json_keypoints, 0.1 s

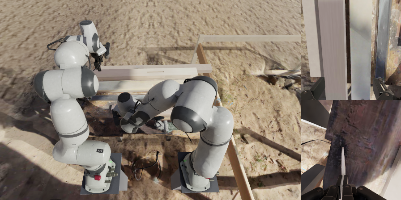R 263 117 53, 0 0 -100, 96 28 0, 6. L 648 340 232, 0 0 -100, -100 -1 0, 88. Camera -194 -1 1109, 53 -2 -85, -2 -100 1
{"right": {"points": [263.5, 117.0, 173.4, 251.2, 113.2, 53.4, 275.7, 120.2, 53.3]}, "left": {"points": [647.2, 339.5, 351.6, 593.4, 339.1, 231.4, 701.6, 340.6, 231.7]}}

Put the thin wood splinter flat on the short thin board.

{"right": {"points": [298.1, 96.2, 178.0, 287.9, 93.9, 58.0, 308.0, 97.8, 58.0]}, "left": {"points": [647.3, 339.4, 351.6, 593.4, 339.0, 231.5, 701.6, 340.5, 231.7]}}
